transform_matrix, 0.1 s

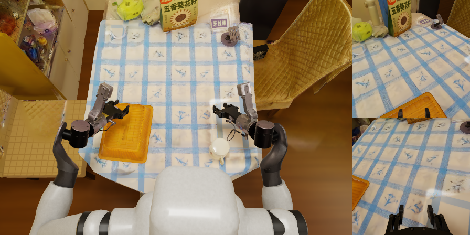R 447 -159 159, 66 42 -63, 32 -91 -27, 46. L 453 250 166, 67 -39 -63, -50 -86 0, 45. Camera 33 38 1174, 34 -1 -94, -1 -100 1
right matrix: 0.684 0.318 0.656 0.447 0.023 -0.909 0.415 -0.159 0.729 -0.269 -0.630 0.159; gripper: 0.046
left matrix: 0.547 -0.504 0.669 0.453 -0.317 -0.864 -0.391 0.250 0.775 0.002 -0.632 0.166; gripper: 0.045

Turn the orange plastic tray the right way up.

right matrix: 0.773 0.378 0.509 0.444 0.046 -0.835 0.549 -0.122 0.633 -0.401 -0.663 0.154; gripper: 0.044
left matrix: 0.497 -0.705 0.505 0.442 -0.506 -0.709 -0.491 0.288 0.705 -0.011 -0.709 0.153; gripper: 0.044
